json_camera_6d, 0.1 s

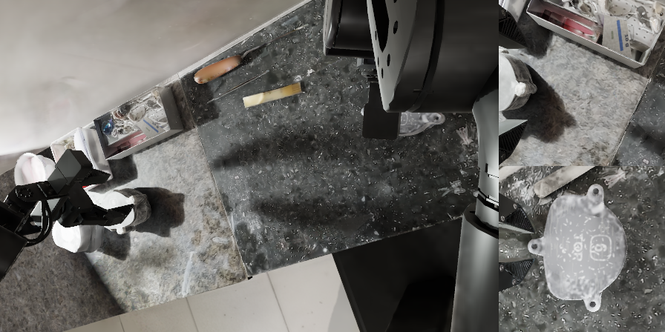R 270 -176 760, 46 -8 88, -89 -12 45, 31. L -282 59 984, 46 -7 89, 64 72 -27, 84. Camera 851, -46 7 -89
{"right": {"position": [0.270, -0.176, 0.760], "rotation": [-0.069, 0.989, 0.129, -0.886, -0.120, 0.447], "gripper": 0.031}, "left": {"position": [-0.282, 0.059, 0.984], "rotation": [0.616, -0.693, -0.376, 0.641, 0.718, -0.272], "gripper": 0.084}}

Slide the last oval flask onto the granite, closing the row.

{"right": {"position": [0.276, -0.174, 0.772], "rotation": [-0.070, 0.989, 0.128, -0.886, -0.121, 0.447], "gripper": 0.031}, "left": {"position": [-0.281, 0.059, 0.984], "rotation": [0.616, -0.693, -0.375, 0.641, 0.717, -0.273], "gripper": 0.084}}
